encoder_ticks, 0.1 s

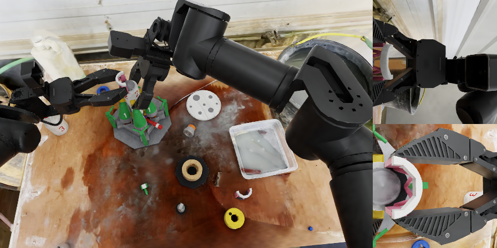R joints -88 -8 89 -57 -37 33 65, 548 119 155, -9 49 -87, 98 18 -1, 74. L joints -71 50 -100 -64 90 -31 -65, 546 139 226, 19 -98 2, -98 -19 2, 45. Camera 155 -5 761, 44 -3 -90, -7 -100 0
1043,1953,3061,1395,1623,2420,2782,74,1235,2616,912,1325,3076,1697,1312,45

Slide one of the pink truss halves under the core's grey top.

1044,1954,3061,1393,1622,2422,2781,32,1235,2612,911,1326,3075,1699,1312,0
